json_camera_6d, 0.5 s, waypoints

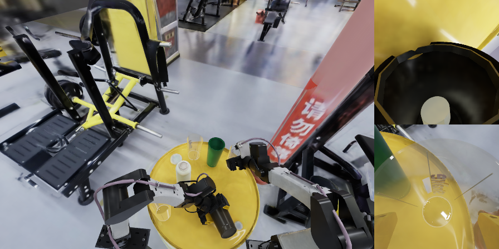R 265 177 840, -23 0 97, 94 -27 22, 93. L 141 396 712, 70 63 35, 70 -70 -15, 83. Camera 844, 1 -68 -73
{"right": {"position": [0.265, 0.177, 0.840], "rotation": [-0.267, -0.962, -0.061, 0.935, -0.274, 0.223], "gripper": 0.093}, "left": {"position": [0.141, 0.396, 0.712], "rotation": [-0.151, -0.350, 0.924, 0.701, -0.697, -0.150], "gripper": 0.083}}

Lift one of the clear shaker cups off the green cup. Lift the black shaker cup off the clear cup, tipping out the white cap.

{"right": {"position": [0.285, 0.196, 0.785], "rotation": [-0.260, -0.961, -0.089, 0.937, -0.274, 0.219], "gripper": 0.094}, "left": {"position": [0.156, 0.389, 0.694], "rotation": [-0.109, -0.295, 0.949, 0.679, -0.720, -0.146], "gripper": 0.070}}
